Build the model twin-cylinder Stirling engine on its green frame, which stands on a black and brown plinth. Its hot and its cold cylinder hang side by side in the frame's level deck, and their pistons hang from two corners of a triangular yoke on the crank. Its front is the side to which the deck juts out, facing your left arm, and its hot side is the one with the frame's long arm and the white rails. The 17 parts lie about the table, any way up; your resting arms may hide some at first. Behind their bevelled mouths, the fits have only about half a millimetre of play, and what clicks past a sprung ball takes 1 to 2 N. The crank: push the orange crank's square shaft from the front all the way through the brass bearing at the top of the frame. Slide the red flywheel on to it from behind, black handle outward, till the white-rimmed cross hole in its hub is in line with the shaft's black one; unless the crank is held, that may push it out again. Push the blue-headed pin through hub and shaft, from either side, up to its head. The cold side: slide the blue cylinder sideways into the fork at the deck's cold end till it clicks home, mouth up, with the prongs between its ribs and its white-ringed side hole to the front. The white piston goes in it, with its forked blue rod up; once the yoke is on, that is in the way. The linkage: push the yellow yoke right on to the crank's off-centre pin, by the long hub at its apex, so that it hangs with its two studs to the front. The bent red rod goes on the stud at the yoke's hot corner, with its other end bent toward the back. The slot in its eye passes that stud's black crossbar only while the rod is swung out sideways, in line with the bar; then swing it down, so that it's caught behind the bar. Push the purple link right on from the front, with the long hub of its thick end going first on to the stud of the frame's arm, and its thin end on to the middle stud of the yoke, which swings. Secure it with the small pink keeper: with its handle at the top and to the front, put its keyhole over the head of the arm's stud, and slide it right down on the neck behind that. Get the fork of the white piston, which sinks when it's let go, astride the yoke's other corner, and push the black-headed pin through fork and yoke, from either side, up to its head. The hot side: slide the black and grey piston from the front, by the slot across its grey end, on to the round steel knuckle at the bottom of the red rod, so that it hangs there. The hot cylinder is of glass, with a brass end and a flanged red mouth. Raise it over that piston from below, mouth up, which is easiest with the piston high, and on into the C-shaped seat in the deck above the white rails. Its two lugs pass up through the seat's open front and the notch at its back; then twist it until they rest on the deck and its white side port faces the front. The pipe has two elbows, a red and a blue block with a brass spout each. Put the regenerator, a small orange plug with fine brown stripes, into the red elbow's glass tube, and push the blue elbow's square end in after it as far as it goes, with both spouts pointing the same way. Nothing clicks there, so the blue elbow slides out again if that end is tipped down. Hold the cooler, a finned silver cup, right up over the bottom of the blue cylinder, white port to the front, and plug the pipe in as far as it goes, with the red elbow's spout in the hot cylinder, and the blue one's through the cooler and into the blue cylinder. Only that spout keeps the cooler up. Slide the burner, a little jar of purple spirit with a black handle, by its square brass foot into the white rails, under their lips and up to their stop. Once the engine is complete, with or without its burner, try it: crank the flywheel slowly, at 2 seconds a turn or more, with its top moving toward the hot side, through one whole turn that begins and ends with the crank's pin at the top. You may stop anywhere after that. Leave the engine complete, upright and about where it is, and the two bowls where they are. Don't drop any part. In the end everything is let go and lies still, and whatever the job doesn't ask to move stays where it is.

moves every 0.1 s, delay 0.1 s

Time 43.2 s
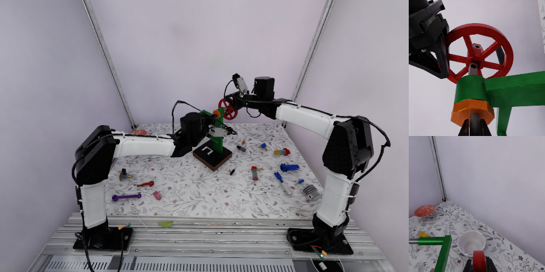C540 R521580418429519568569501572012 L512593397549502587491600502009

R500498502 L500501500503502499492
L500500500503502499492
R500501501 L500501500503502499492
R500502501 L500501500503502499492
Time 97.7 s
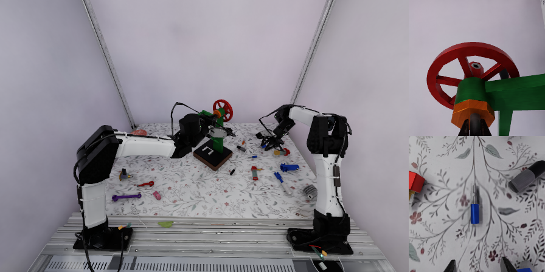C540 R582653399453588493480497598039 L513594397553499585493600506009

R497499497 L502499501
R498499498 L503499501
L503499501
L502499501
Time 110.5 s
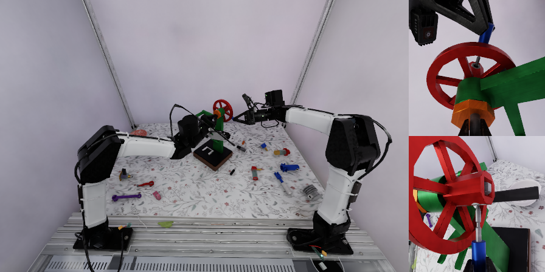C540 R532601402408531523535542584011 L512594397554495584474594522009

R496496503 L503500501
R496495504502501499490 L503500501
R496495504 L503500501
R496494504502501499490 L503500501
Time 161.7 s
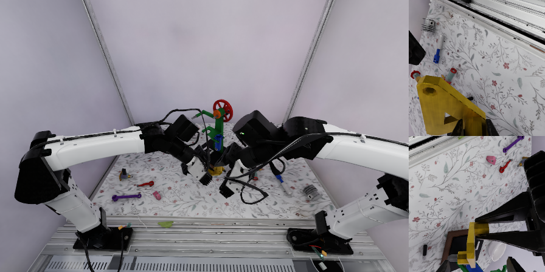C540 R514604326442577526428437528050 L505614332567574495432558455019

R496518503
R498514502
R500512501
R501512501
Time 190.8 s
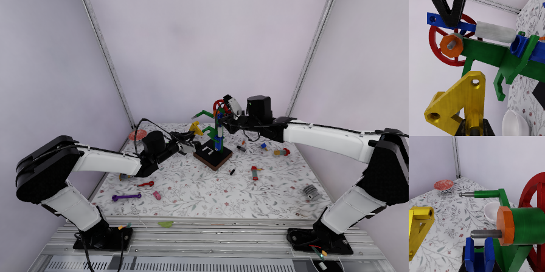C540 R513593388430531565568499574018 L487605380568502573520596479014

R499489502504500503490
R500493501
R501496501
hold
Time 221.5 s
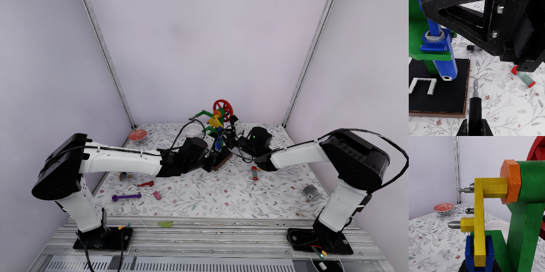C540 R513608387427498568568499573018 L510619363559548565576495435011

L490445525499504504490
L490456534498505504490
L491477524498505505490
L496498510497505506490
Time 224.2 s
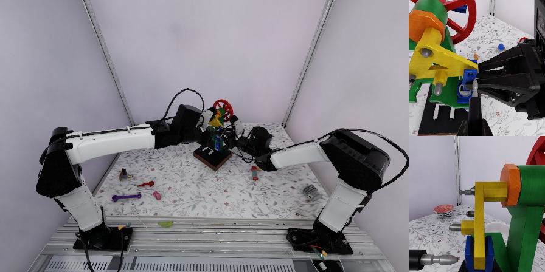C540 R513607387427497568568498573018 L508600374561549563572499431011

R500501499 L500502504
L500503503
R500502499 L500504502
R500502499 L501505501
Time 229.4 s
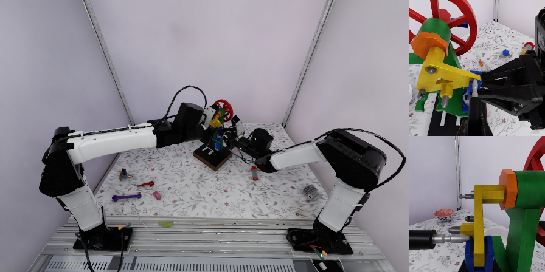C540 R514606387427492568568498573018 L510597376559545567573506432011

L504508504
L504508504
L504509504
L503508504
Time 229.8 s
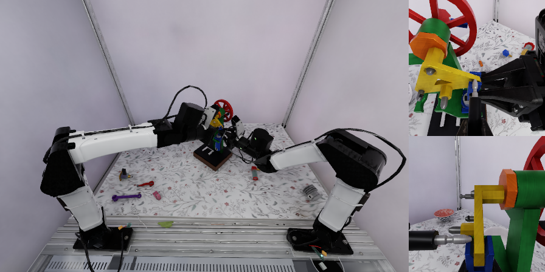C540 R514606387427493568568498573018 L510597376559545567573506432011

L501507503
L499506502
L498505502
R500498500 L498505501
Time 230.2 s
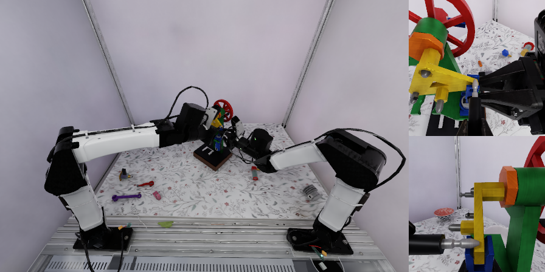C540 R514607387427493568568498573018 L511598376559546566572505431011

L498505501
R500498500 L498504501
R500498500 L498504501
R500498500 L498504501
R500498500 L498504501
R500497500 L498504501
R500497500 L498504500
R500497500 L498503500
R500497500 L499503500
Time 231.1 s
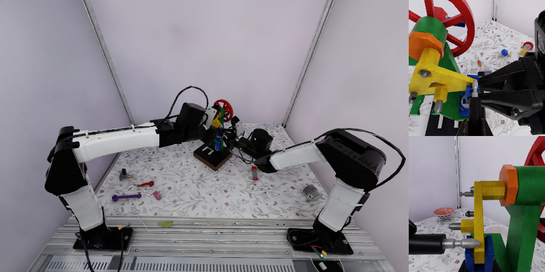C540 R514607387427494568568498573018 L511598377560546566572505431011

R500497500 L499503500
R500497500 L499503500
R500497500 L499503499
R500498500 L499503499
R500497500 L499503500
R500497500 L499503500
R500498500 L498502496
R500497500 L497501493500501500490
R500498500 L496500490
R499497499 L496500490
R499497499 L494500488
R500497500 L492500486
R501496501 L491500484
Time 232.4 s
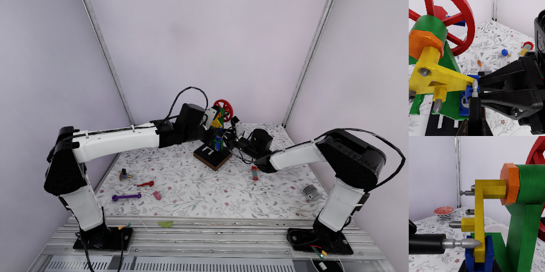C540 R514607387427494568568497573018 L511598376560546566572505431011

R501496501 L492501485
R500496500 L494500487
R500496500 L496499490
R500496500 L497499490
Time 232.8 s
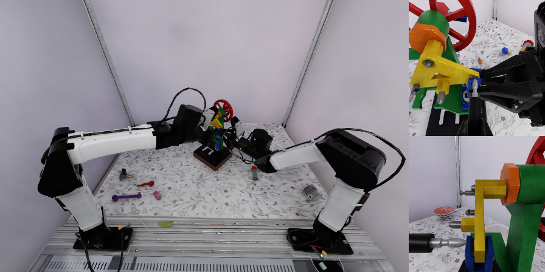C540 R514607387427494568568497573018 L509599375560546566572505431011

R500496500 L497499490
R500497500 L497499490
R500497500 L497496493
L502483495503501496490
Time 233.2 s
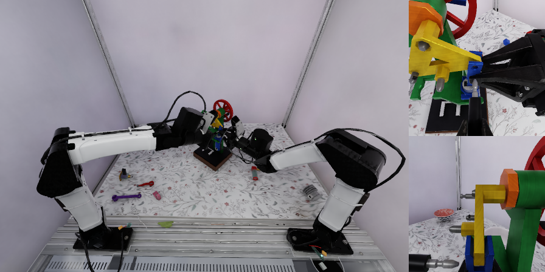C540 R514606387427492567568497573018 L507604374557551564572506431011

R500503500 L504477497504501494490
R500503500 L504479498504501495490
R500503500 L504484501503500496490
R500503500 L504490503502500497490
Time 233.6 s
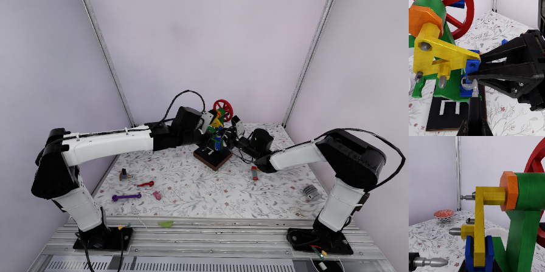C540 R514606387427492567568497573018 L507601372558549564572506431011

R500503500 L504493503
R500503501 L504494503
R500503501 L504495502
R500503500 L503497502
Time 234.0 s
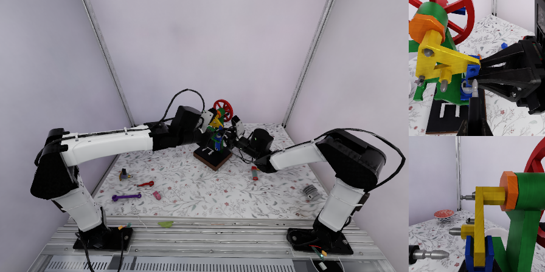C540 R514606387427492567568497573018 L507599373559547565572505431011

R499503500 L502501501
R499503500 L501504501
R500503501 L501506501
R500502501 L501505501
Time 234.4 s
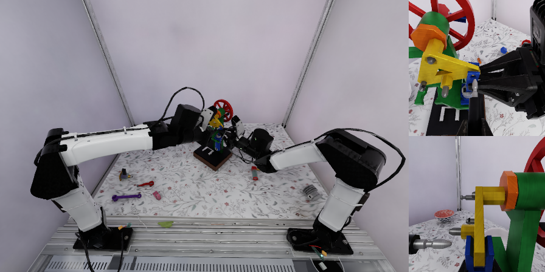C540 R514606387427492567568497573018 L508597373560546566572505431011

R500502500 L501506500
R499502500 L500505500
L500505500
L500504500
L500504500
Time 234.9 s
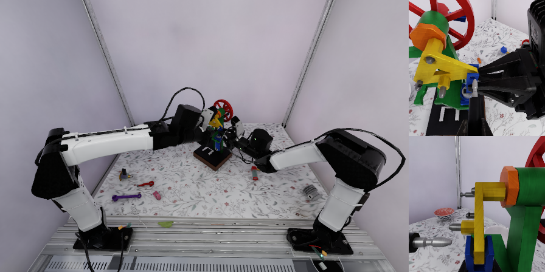C540 R514607387427493567568497574018 L508598373560546565572505431011

L500503500
L499502500
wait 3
L499502502
L499504504
L500506505499499501490
L501507505
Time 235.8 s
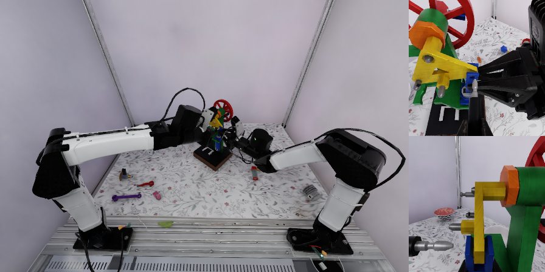C540 R514607387427493567568497574018 L508599373560547565572505431011

L500506505
L500502504
L499498503
L499498503
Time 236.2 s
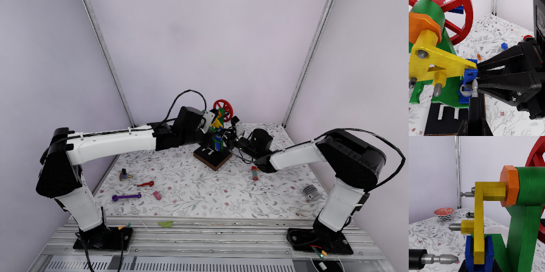C540 R513607387427493567568497574018 L509601374559548565572505431011

L499498503
L499498503
L499498503
L499498503
L499498503
L499498502
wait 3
L501500501
hold
L502499502
L502499503
L503499504
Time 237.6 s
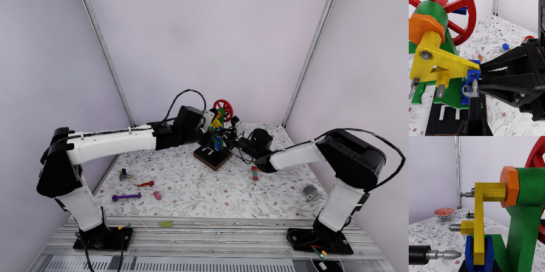C540 R513607387427493567568497574018 L509601375559548565572505431011

L502500504
L502500503
hold
hold
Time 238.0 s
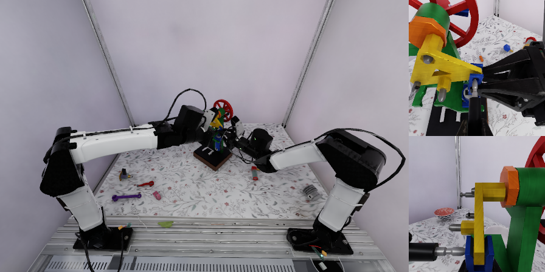C540 R513607387427493567568497574018 L509601376558548566573505432011

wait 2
L502499501
L504499504
L505499505
L505500506
L505500505
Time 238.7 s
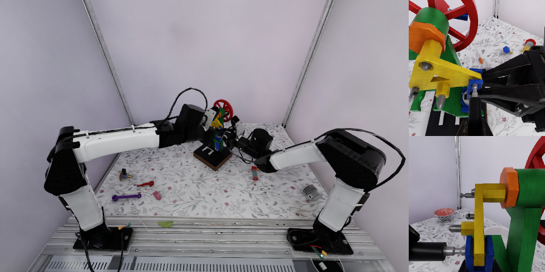C540 R513606387427493567568497573018 L510600377559547566573505431011

L504499505
L504499506
L504499506
L504499506501500500490
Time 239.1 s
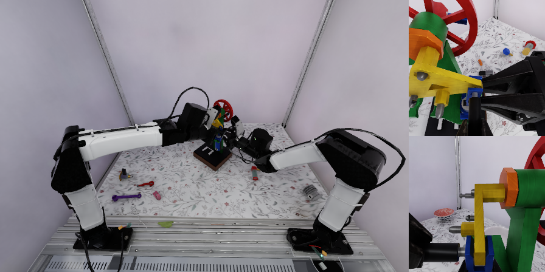C540 R514606387427493568568497573018 L512600379559547565573504431011

L505499506
L503499503
L502499503
L502499503
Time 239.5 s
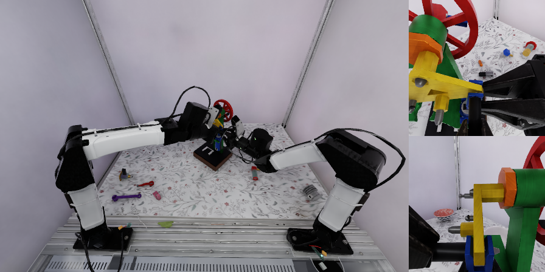C540 R514606387427493568568498573018 L513600380559548565573504431011

L502499503
L502499503
L502499503
L502499503
L502499503
L502499502
L502499502
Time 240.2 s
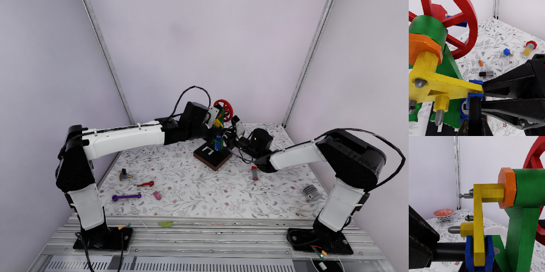C540 R514606387427493568568498573018 L513600380559548565572505431011

L502499502
L502499502
L502499502
L501499501501500499509
L500500499500500500500
L500500499500500500521
L500500499500500500521
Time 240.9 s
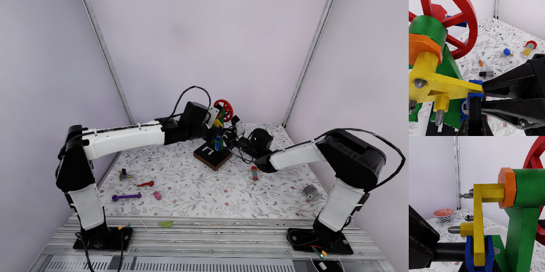C540 R514606387427493568568498573018 L513600380559548565572505431014

L500501499500500500514
L498502497
L497501497
L497502497
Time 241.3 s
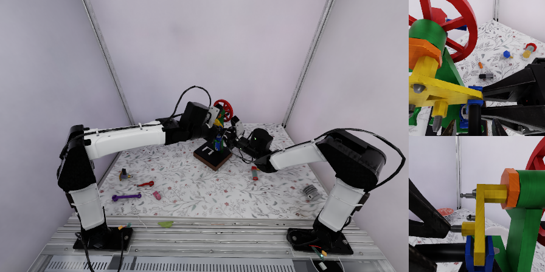C540 R513606387426493567568496573018 L514599381559546566572505431031

L495499492
L492496488
L485491480
L479486473
L477485472
L480485474
L487494481
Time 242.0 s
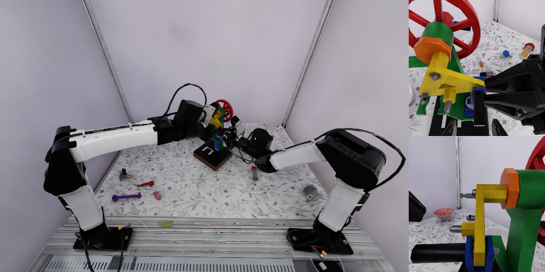C540 R513606387426493567568497574018 L509595377560545566572505431031

L492505486498499503500
R500502501499500500500 L494511490497499504500
R500503502497500498500 L495511490497499503500
R499504502496500497500 L496510490497500503500
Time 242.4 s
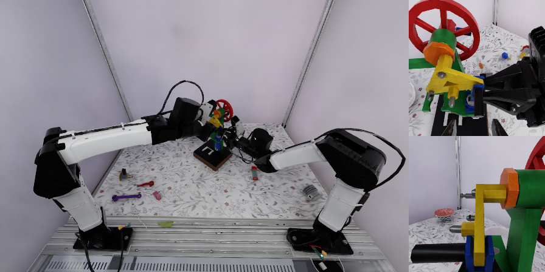C540 R513606387426493567568497574018 L508592375560545566572505431031

R497506502495500495500 L496509491497500503500
R497507503494500494500 L496506492
R497508504494501493500 L496501494
R497509504494501493500 L497498497
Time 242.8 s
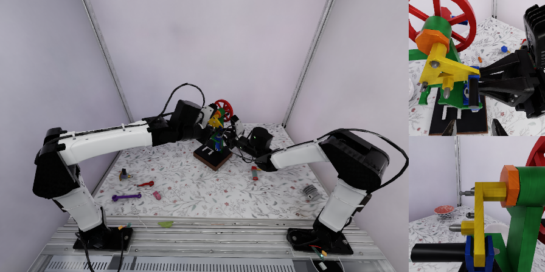C540 R513607387426497568568498574018 L507595373559548565572505431031

R496509504494500492500 L498497499
R497508504494500492500 L490505499498501503500
R497508504495500492500 L481513498496503507500
R497508504495500492500 L470522495493505511500
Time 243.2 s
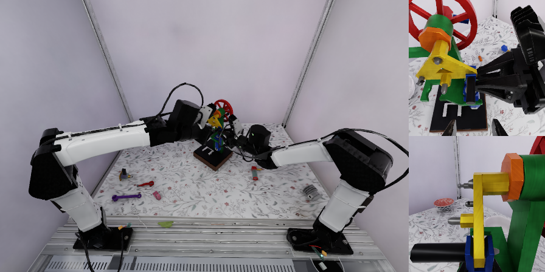C540 R513609388427504568568499574018 L506595372558549565572505431031

R497507503496500492500 L464526493492507514500
R497507503497500493500 L462527495492508514500
R498506503498500494500 L462530494491509516500
R498505502499500495500 L463533491490510517500
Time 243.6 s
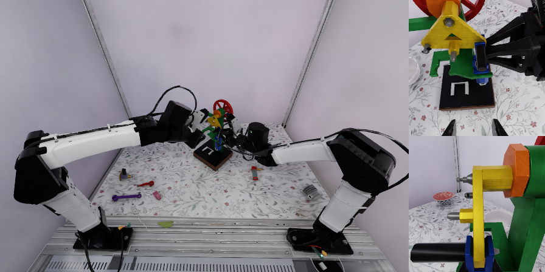C540 R512610388427510567568499574018 L495601370554559559570508429031

R498505502499500496500 L465532491490510517500
R498504502500500496500 L464533489489511517500
R499504502500500497500 L462533489489511517500
R499504502 L463532489489511516500
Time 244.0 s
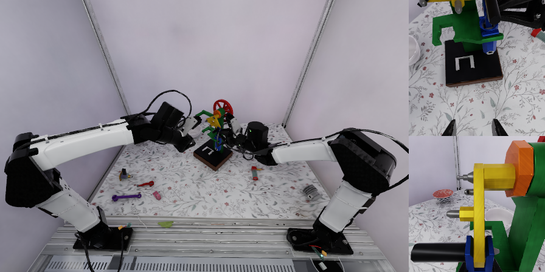C540 R512610388427512567567498574018 L484608368548572551564511424032

R499503502 L462533488489511516500
R499503501 L462533487488511516500
R500503501 L463532487488511515500
R500503501 L462532487488511516500
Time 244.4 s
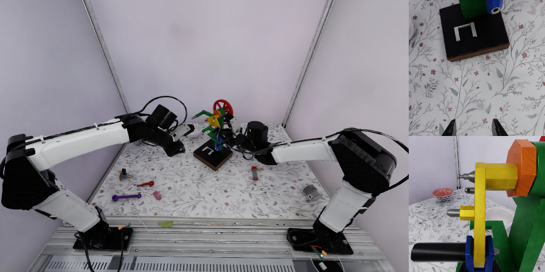C540 R512610388427513567567498574018 L473616365539583541558513419032

R500503501 L461532487488511516500
R500503501 L462530487488511515500
R500503501 L460531486488511515500
R500502501 L459531486487511515500
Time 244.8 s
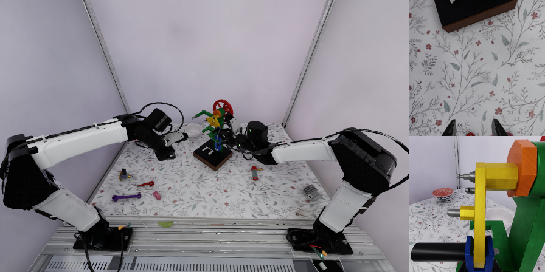C540 R512610388427513567567497574018 L462624363528591531551513415032

R500502501 L461530485487511515500
R500502501 L461529485487511515500
R500502501 L460531485486511516500
R500502501 L460532485486510516500
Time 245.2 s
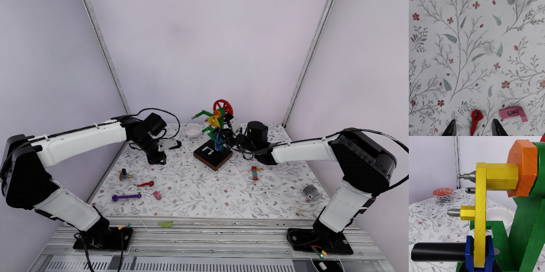C540 R512610388427513567567497574018 L450631360517596521543512411032

R500502501 L457533486486510517500
R500502501 L457534486485510517500
R500502501 L459534487485509517500
R500502501 L469527489487508513500
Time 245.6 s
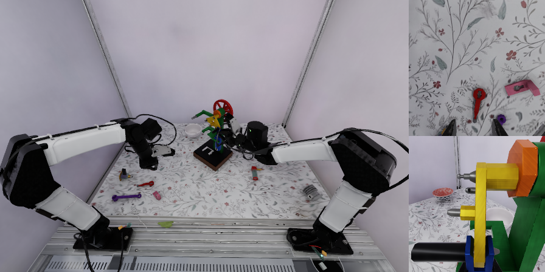C540 R512610388427513567567497574018 L439637357505599512536509407032

R500502501 L473524489488507511500
R500502501 L475521489489506510500
R500502501 L475521489489505510500
L477520490489505509500
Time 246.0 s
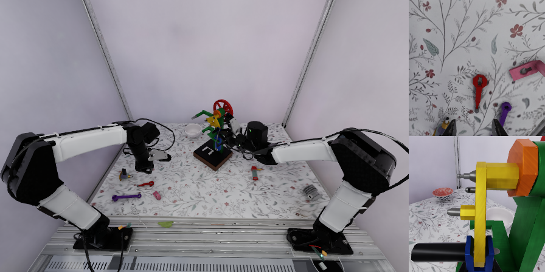C540 R512610388427513567567497574018 L433642356498600507531507405032

L480518490489505508500
L482516490489504507500
L484515490489503507500
L484515489489503506500
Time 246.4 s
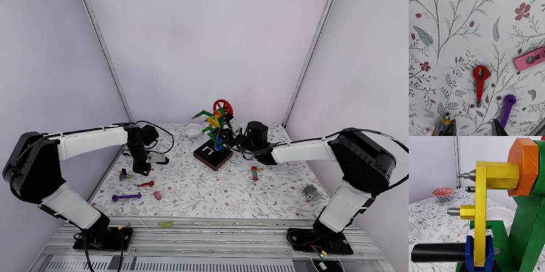C540 R512610388427513567567497574018 L429645355492600504528506404032

L484515489489503506500
L484514489490503506500
L487513490491502505500
L490511490491502504500
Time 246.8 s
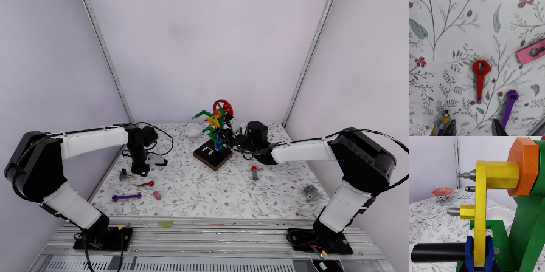C540 R512610388427513567567497574018 L427646355489599502526505404032

L492510491491501503500
L492509492491501503500
L493509492492501503500
L493509492492501503500
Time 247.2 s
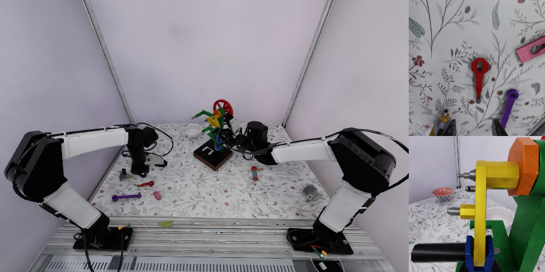C540 R512610388427513567567497574018 L426647354488599501526504403032

L494507492493501502500
L496504494495501501500
L498501496
L499501498
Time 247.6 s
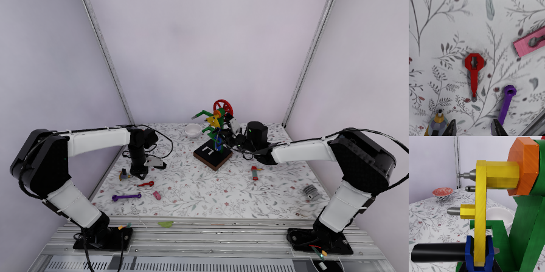C540 R512611388427513567567497574018 L424649353486599496525500403032

L500500499
hold
hold
L500514502
L500525503
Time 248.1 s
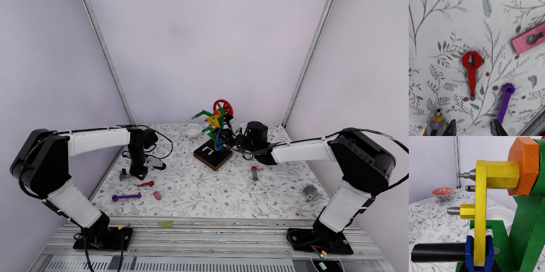C540 R512611388427513567567497574018 L424649352485599495524499403032

L499533504501499500500
L502524507
L503519511505500499500
L504515513506500498500
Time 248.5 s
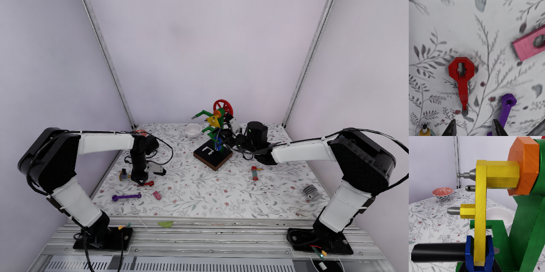C540 R512611388427513567567497574018 L423657350484598491525495403032

L502517511505500499500
L501516509504500499500
L502510509504500499500
L502508508504500499500
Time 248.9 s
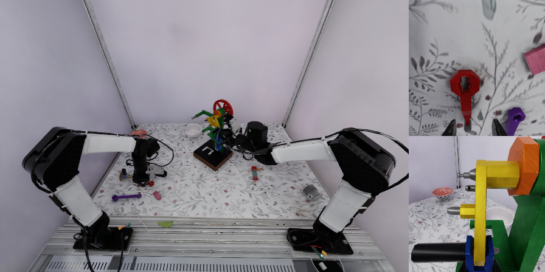C540 R512611388427513567567497574018 L423662351484598492525496403032

L502508508504500499500
L501510506503500499500
L500511506
L500510506
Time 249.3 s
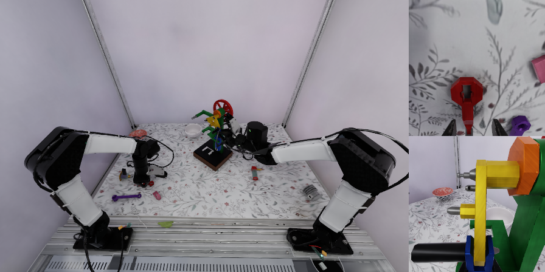C540 R512611388427513567567497574018 L423664351485599493525497403032

L501507506503500499500
L502504506503500500500
L502502507503500500500
L502501506
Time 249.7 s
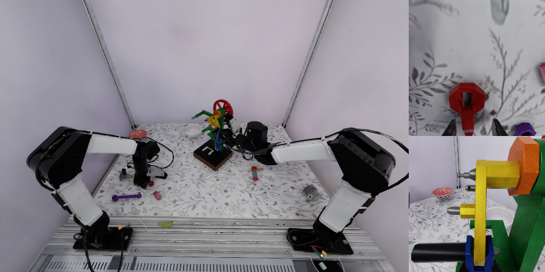C540 R512611388427513567567497574018 L422666351485599493525497403032

L502500506503500499500
L502500506503500499500
L502500505
L501500504
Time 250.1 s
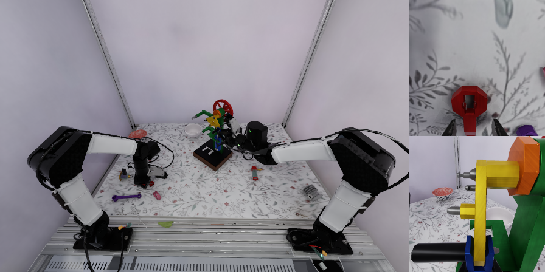C540 R512611388427513567567497574018 L423666352485599494525497403032

L501499502
hold
hold
hold
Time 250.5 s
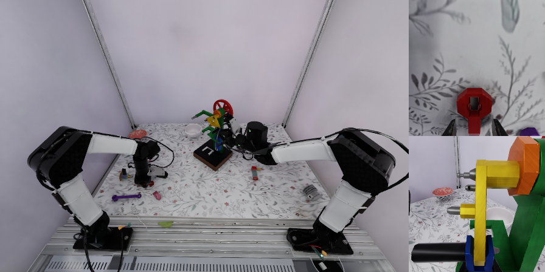C540 R512611388427513567567497574018 L423666353485599495525499403032

L500499500500500500468
L500499500500500500468
L500499500500500500484
L500499500500500500491
